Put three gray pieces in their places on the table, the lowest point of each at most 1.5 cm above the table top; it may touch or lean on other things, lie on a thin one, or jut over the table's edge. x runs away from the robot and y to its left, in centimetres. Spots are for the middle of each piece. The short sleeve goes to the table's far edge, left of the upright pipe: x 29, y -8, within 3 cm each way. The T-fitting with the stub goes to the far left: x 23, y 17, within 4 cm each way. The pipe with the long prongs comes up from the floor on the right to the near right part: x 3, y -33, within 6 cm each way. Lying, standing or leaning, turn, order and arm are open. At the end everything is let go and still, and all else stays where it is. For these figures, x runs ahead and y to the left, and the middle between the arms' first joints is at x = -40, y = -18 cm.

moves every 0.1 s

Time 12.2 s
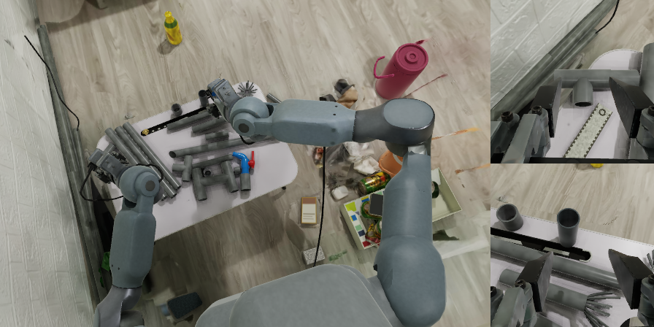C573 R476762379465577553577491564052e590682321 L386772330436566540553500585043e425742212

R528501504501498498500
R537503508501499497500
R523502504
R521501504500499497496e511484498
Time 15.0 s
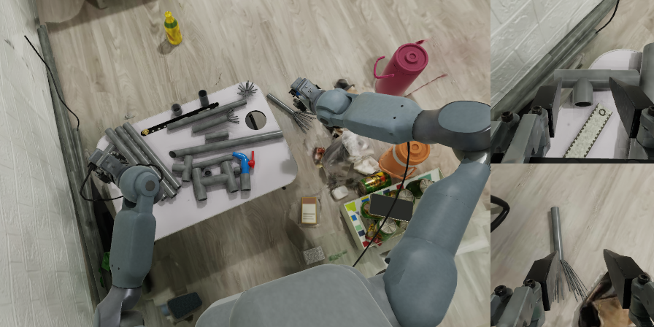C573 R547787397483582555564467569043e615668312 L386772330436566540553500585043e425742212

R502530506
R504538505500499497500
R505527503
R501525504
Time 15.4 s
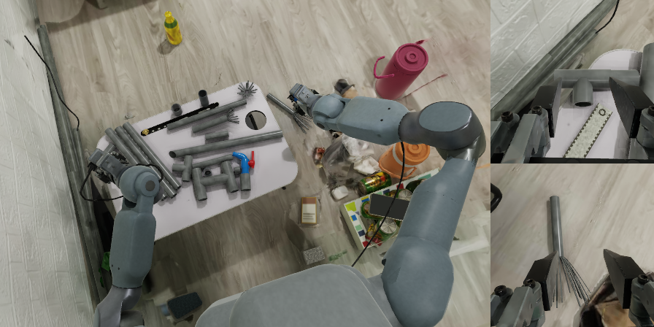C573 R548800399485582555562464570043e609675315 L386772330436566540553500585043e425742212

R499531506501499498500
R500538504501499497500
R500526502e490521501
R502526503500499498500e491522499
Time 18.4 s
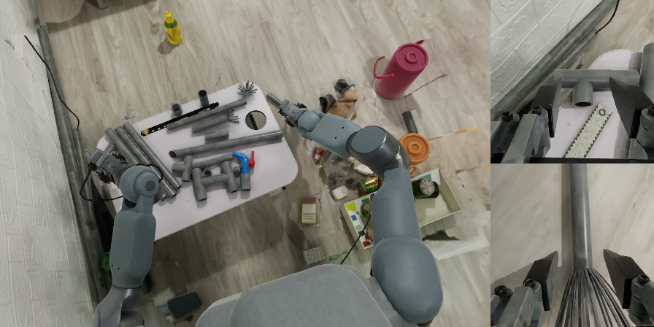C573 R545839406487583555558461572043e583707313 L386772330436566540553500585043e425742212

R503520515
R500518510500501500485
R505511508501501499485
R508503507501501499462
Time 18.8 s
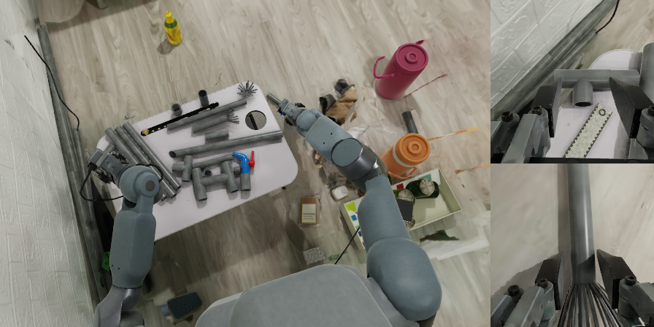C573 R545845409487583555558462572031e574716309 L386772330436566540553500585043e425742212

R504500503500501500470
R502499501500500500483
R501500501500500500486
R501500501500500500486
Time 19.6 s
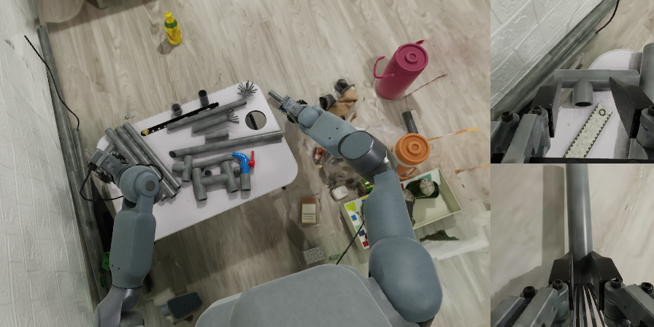C573 R547838410489583555558461571016e579710313 L386772330436566540553500585043e425742212

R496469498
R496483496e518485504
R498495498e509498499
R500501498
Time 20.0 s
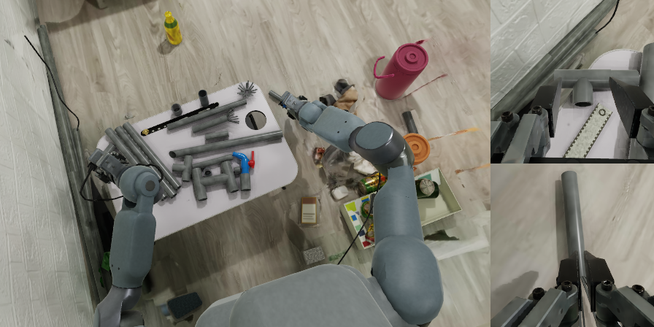C573 R545832410488583555558461572003e585703315 L386772330436566540553500585043e425742213

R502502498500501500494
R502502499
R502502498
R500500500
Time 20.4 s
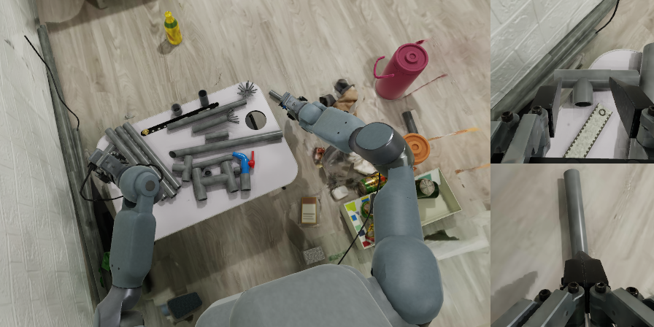C573 R545832410488583555558461572000e586704315 L386772330436566540553500585043e425742213

R500500500
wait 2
R509506496503498497527
R518511492506497493527
R517520492504497493531
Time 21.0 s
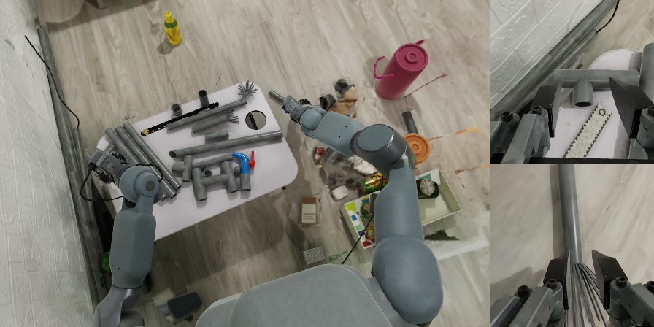C573 R550835409492580559554454570025e586705314 L386772330436566540553500585043e425742213

R509523497502497496516
R503519507502499498505
R503518511
R501513511501500500490
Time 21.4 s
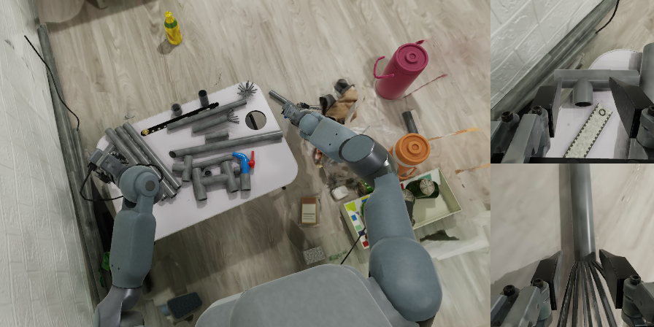C573 R550843410492580560551452571034e579713310 L386772330436566540553500585043e425742213

R502509510501500500491
R506504502496503502494
R506502493491505504500
R507500489487507505500
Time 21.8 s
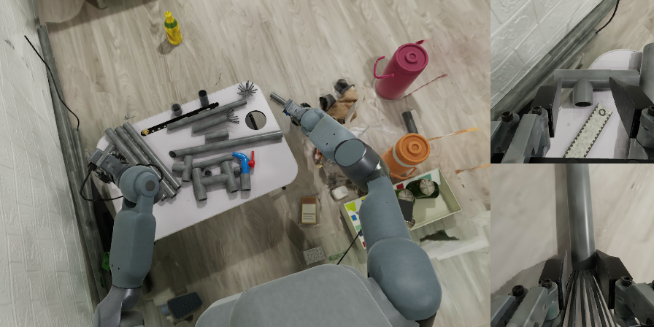C573 R552846408492585552557461573026e576716309 L386772330436566540553500585043e425742213

R504499487485508506500
R500499486487510508500
R499499487490513509500
R499500491494508505500
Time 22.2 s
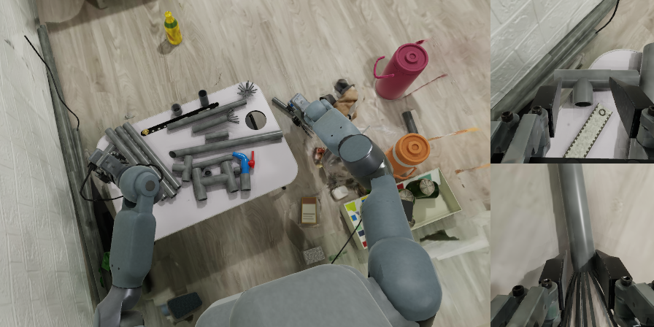C573 R553846402489592538570480569026e577714310 L386772330436566540553500585043e425742213

R496500491495505504500
R494500489494507506500
R497500492495505505500
R497499500499501503512
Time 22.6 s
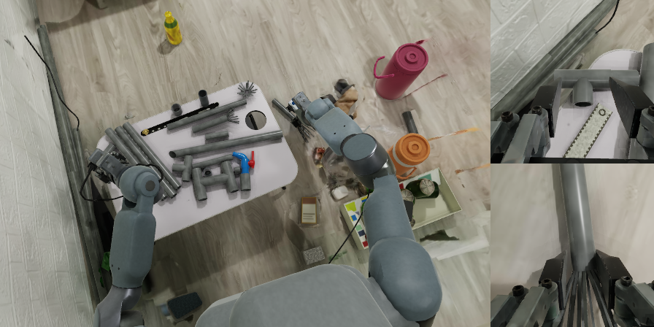C573 R551846399485594532576490565028e578714310 L386772330436566540553500585043e425742213

R497499506502500502512
R493500506503500502508
R493500506503500502500
R494499506503500502500
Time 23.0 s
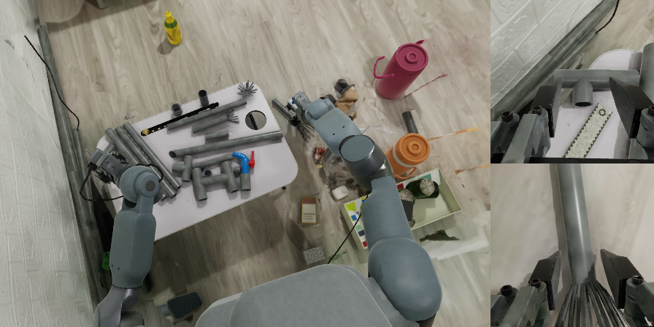C573 R549846401483592535576490564037e577715310 L386772330436566540553500585043e425742213

R495499506503500502500
R496499504
R498500502
R499500502
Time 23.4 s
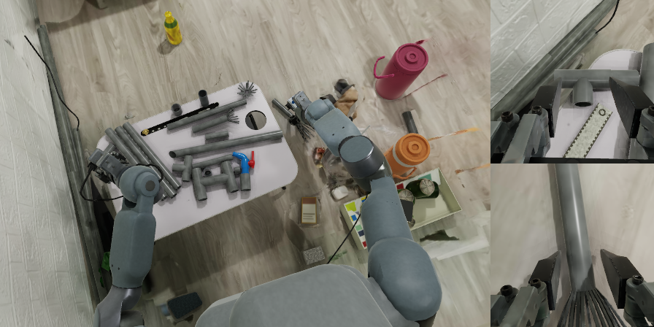C573 R548846402482591537576489564037e577715309 L386772330436566540553500585043e425742213

hold
hold
hold
hold
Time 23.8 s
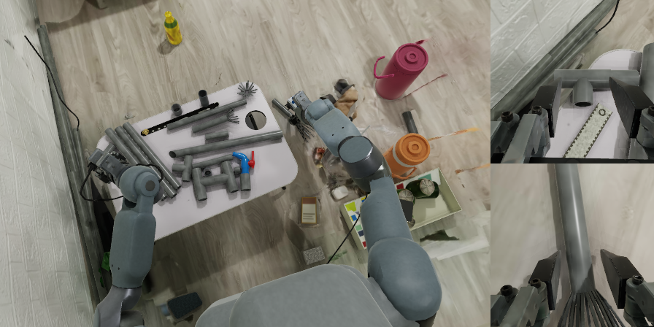C573 R548846403482591537576489564037e577716309 L386772330436566540553500585043e425742213

hold
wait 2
R500501499501497500495
R500501498503494500495
R502503497503494499490
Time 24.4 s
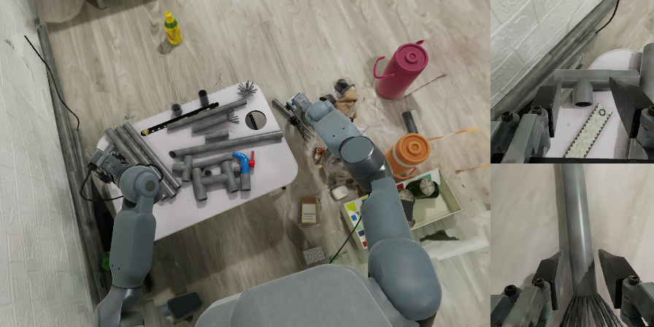C573 R547846403479590539573488567032e578716309 L386772330436566540553500585043e425742213

R503503497503494499492
R501502498502496500469
R504502498500499499473
R503501499499500499483
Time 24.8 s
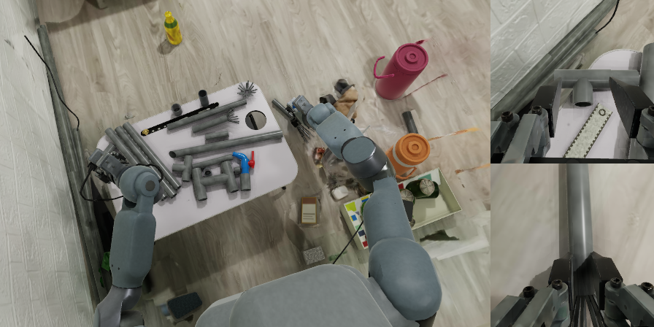C573 R547846402478589540570486570016e579716309 L386772330436566540553500585043e425742213

R503501499499500499485
R503501499500500499485
R502501499500500500485
R502500499
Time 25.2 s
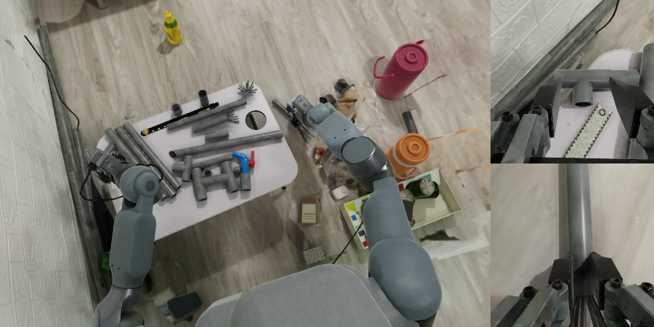C573 R548846402478589540570486570016e579716309 L386772330436566540553500585043e425742213

R502500499
hold
hold
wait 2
R500488500
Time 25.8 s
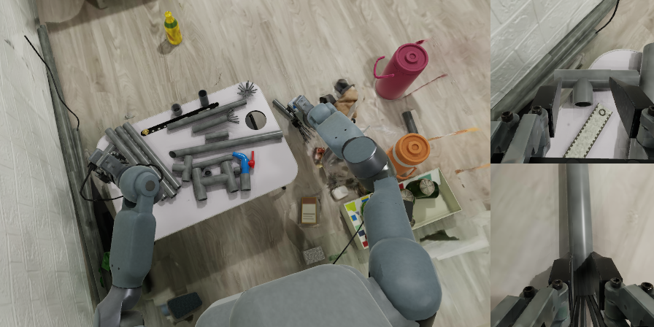C573 R548846402478589540570486570016e581714310 L386772330436566540553500585043e425742213

R500475500
R497466502
R491466501
R492480499
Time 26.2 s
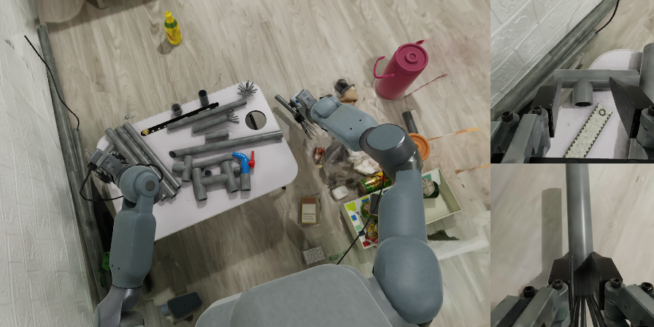C573 R549836402479589540570485570016e591704313 L386772330436566540553500585043e425742213

R494493500
R497500499
hold
hold
R505486496500494500490
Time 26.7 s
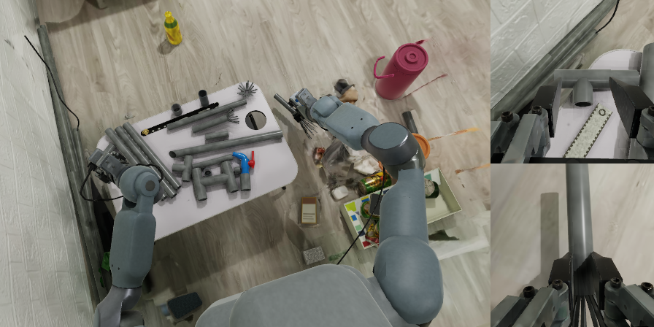C573 R548833401477589539568486572016e594701314 L386772330436566540553500585043e425742213

R511472492500489500490
R517457492501485500490
R512452489500482501490
R508451486500482501490
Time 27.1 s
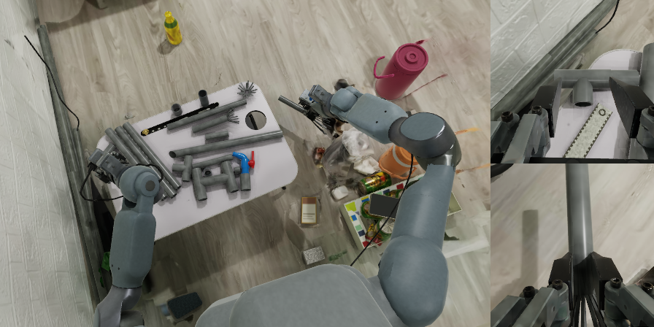C573 R555818396470590533550486585016e607687313 L386772330436566540553500585043e425742213

R508451487501482501490
R504450485500481501490e531469489
R503449485500482501490e528472487
R500447487501483502490
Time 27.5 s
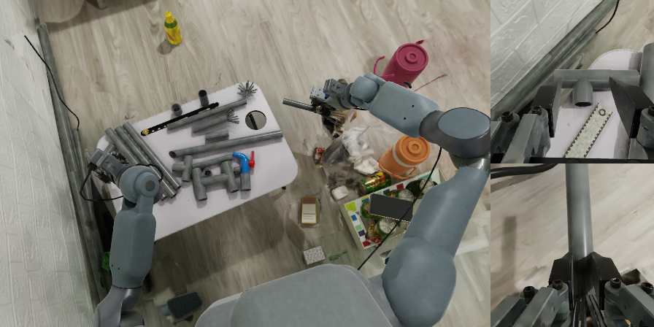C573 R559799389462590523525486596016e618674309 L386772330436566540553500585043e425742213

R500448487501482502490
R501451485500482501490
R500453484501482501490
R495459481501481501490
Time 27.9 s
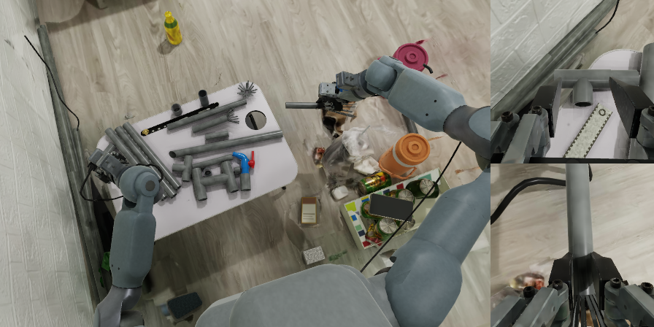C573 R560780382457590512499486599016e625664305 L386772330436566540553500585043e425742213

R492465478500482501490
R487473474500483501490e510493491
R485478473501484501490e510496491
R485485479500488501490
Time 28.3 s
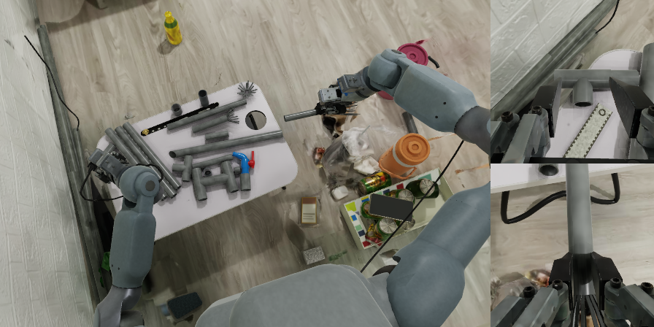C573 R556771371456590501476486596016e629661302 L386772330436566540553500585043e425742213

R483490479500489501490
R480494474501487501490
R479495471500487501490
R480498471500488501490
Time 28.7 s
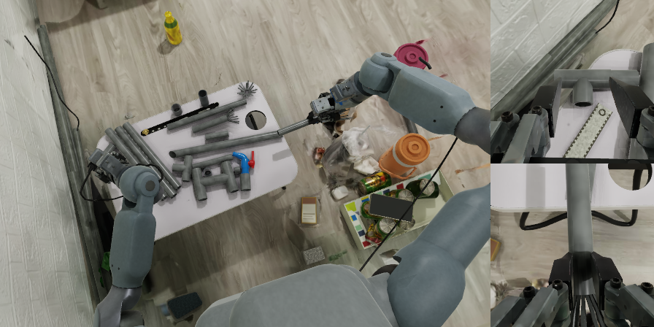C573 R549769361456589494460486590016e629659301 L386772330436566540553500585043e425742213

R479500471500488500490
R477500468500487500490
R484499480500492501490e500503501
R484499480500492501490e499505501
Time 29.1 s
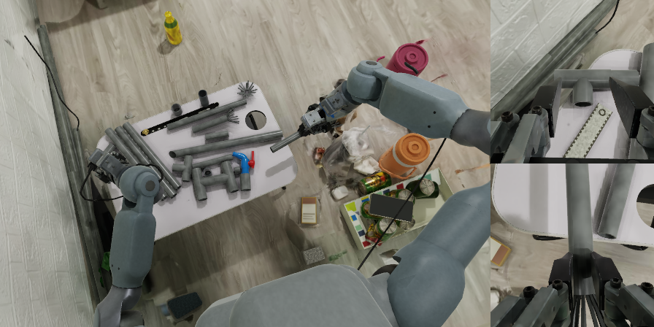C573 R542770351457590488447486584016e628659302 L386772330436566540553500585043e425742213

R482501475500490500490
R476500468499487501490
R484499479499491501490
R485500480500492500490
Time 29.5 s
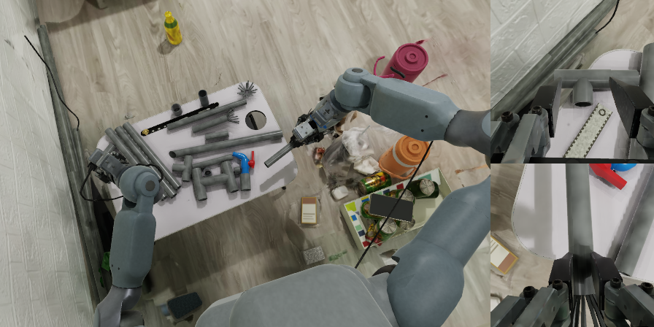C573 R536771342459589482437486576016e626660304 L386772330436566540553500585043e425742213

R482502475500489500490
R476502469500487501490
R479509472500487501490
R481515472500488501490
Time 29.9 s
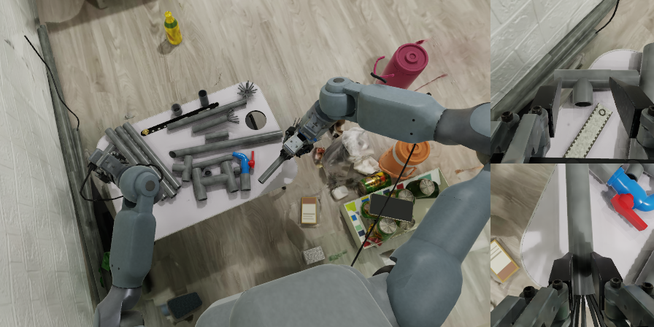C573 R528773332462589476425485564016e622661307 L386772330436566540553500585043e425742213

R489525482499492500490e488515510
R495533491499495500490e488520509
R498526499
R499514500
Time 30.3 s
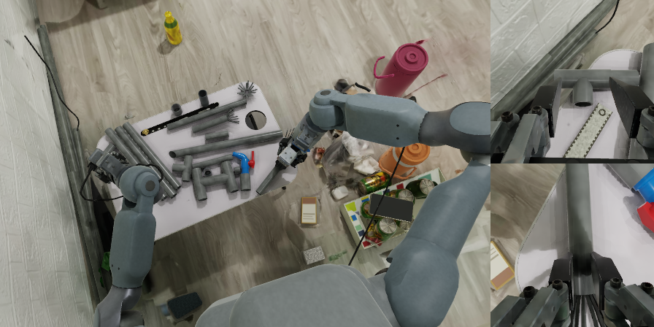C573 R526784328464589473421486560016e618666310 L386772330436566540553500585043e425742213

R499508501
R499508501
R500505500500499500525
R500501501500499500525
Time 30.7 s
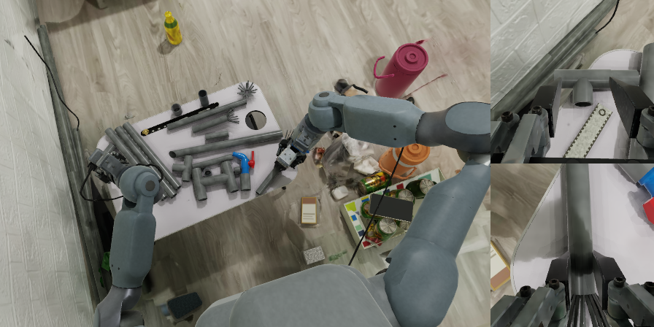C573 R526786328464589473421486559027e617667311 L386772330436566540553500585043e425742213

R499499501500500500520
R500499501500500500506
R500499501
R500500501
R499500501
R500488501500502500500
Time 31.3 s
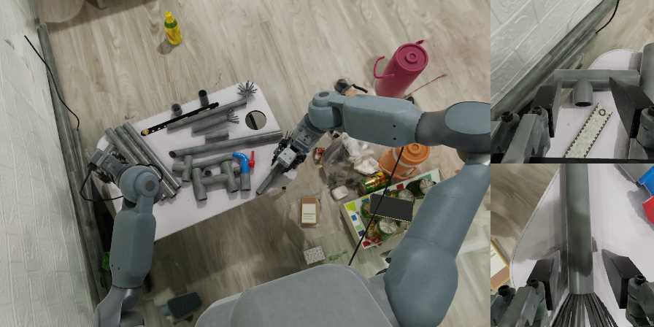C573 R526786328464589473421486560040e617666310 L386772330436566540553500585043e425742213

R502477502500505500500
R503466504500507501500
R503461504500507501500
R503464504501507500500
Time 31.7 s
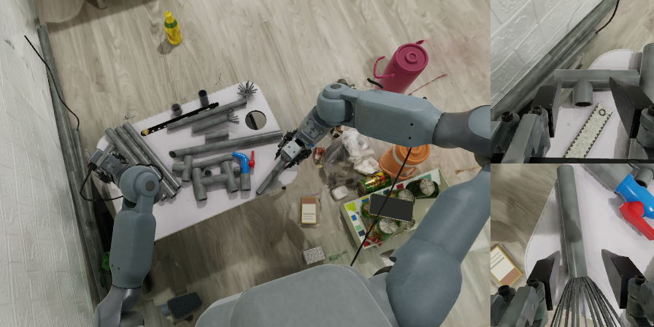C573 R528773329462589477427486567040e623662306 L386772330436566540553500585043e425742213

R502469503501506500500e517496486
R500483500e510501491
R498494500
hold
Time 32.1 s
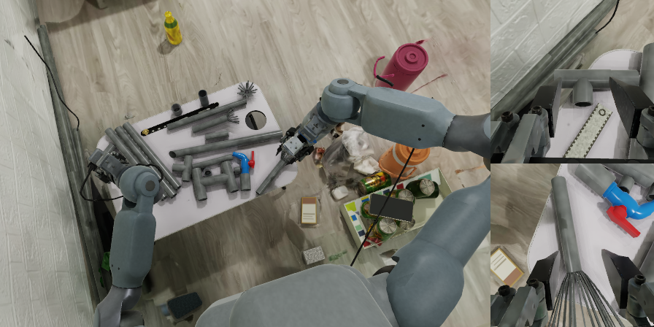C573 R528767330461589479430486570040e627661303 L386772330436566540553500585043e425742213

hold
hold
hold
hold
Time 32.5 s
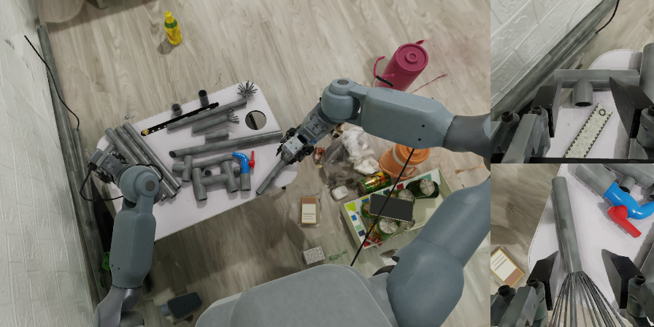C573 R528767330461589479430486570040e627661303 L386772330436566540553500585043e425742213

hold
hold
hold
hold
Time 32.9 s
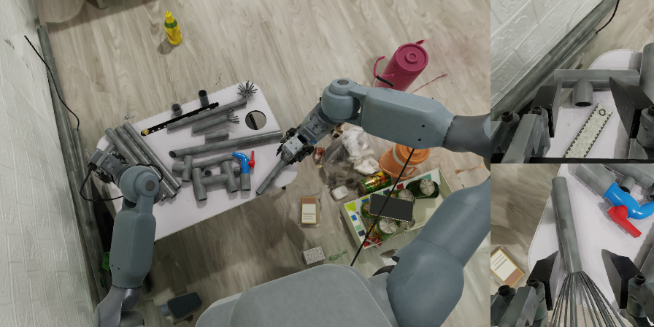C573 R528767330461589479430486570040e627661303 L386772330436566540553500585043e425742213

hold
hold
hold
hold
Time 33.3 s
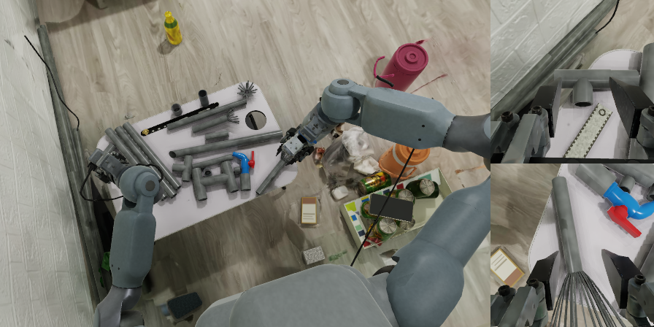C573 R528767330461589479430486570040e627661303 L386772330436566540553500585043e425742213

done
